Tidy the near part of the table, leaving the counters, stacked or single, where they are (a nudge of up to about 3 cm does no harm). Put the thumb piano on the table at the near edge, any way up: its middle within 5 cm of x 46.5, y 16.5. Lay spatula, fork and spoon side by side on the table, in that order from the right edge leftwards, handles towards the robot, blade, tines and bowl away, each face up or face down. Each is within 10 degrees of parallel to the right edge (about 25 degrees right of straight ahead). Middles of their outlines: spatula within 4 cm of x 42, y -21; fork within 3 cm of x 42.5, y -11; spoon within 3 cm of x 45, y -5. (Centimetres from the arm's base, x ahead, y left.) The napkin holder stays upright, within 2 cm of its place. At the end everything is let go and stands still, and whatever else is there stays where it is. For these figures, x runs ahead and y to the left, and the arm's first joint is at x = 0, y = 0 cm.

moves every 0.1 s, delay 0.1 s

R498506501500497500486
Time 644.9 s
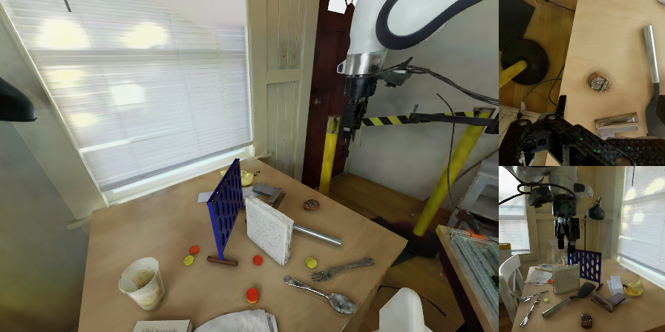C528 R578554388505600503433506426087e656464300

R496512502499495499486
R491526505498488499490
R487537509498483498500
R481554513497477498500
R478565515496472497500
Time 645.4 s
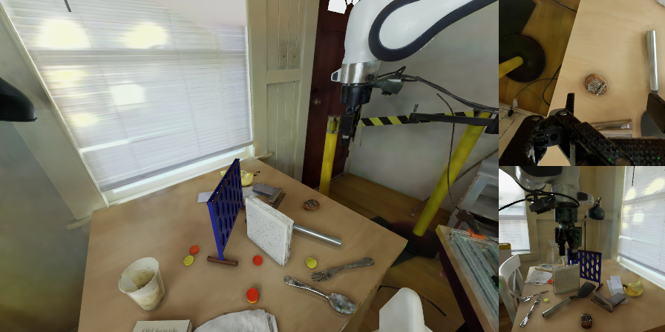C528 R576561388506600503442506418073e653465303

R474575517495468496500
R472580519495466495500
R470581520495465495500
R468580522495464495500
R468576523496465495500
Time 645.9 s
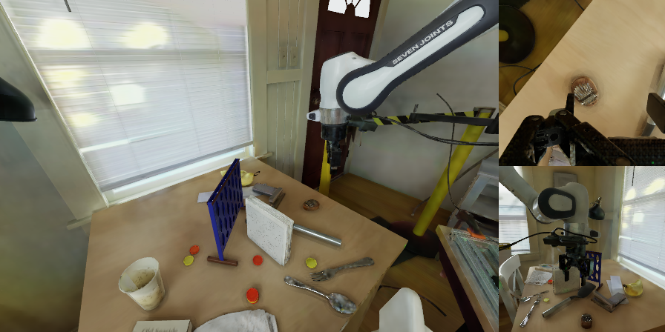C528 R569589392512599502481504402073e636469315

R467572523497467495500
R470562521498471495500
R473552520499475496500
R479537518500481497500
R484525516501486498500
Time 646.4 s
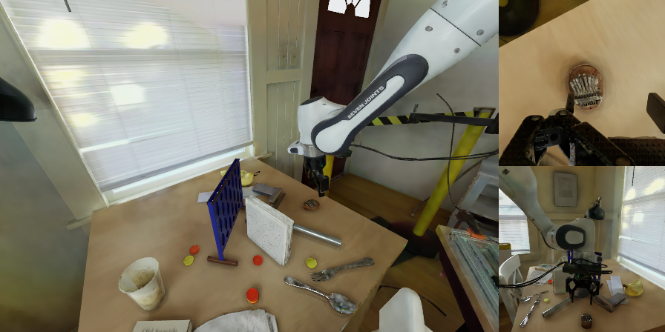C528 R560614397517598503518500402073e618479326

R489512513501491499500
R492503511501495500500
R494498509501497500500
R495497508
R496497507
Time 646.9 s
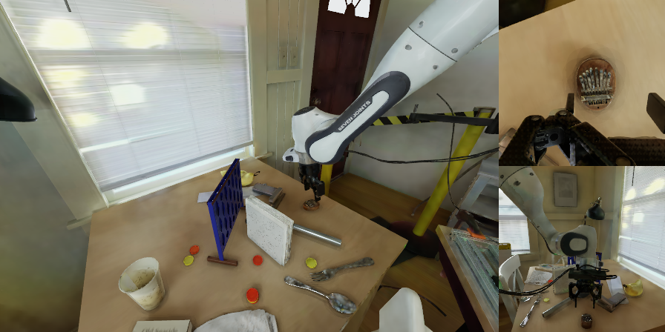C528 R558619399518598504526500403073e614483329

R497498506
R497499505
R499500503
hold
hold
